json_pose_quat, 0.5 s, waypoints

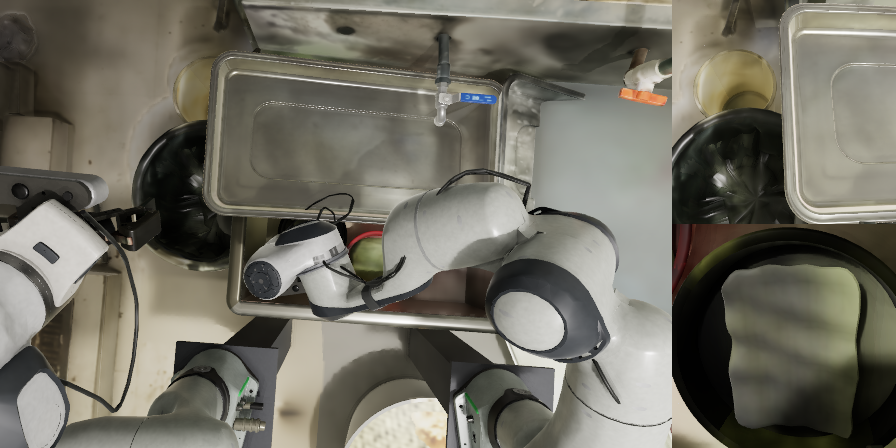R 331 139 178, 24 -11 -96, -23 96 -17, 87. L 350 356 663, 47 1 -88, -3 -100 -2, 88. Camera 309 61 1222, 5 1 -100, 7 -100 0
{"right": {"position": [0.331, 0.139, 0.178], "rotation": [0.113, -0.124, 0.983, -0.070], "gripper": 0.087}, "left": {"position": [0.350, 0.356, 0.663], "rotation": [0.008, -0.970, 0.016, -0.242], "gripper": 0.088}}

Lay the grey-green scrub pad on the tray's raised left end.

{"right": {"position": [0.329, 0.148, 0.067], "rotation": [0.123, -0.142, 0.980, -0.060], "gripper": 0.088}}
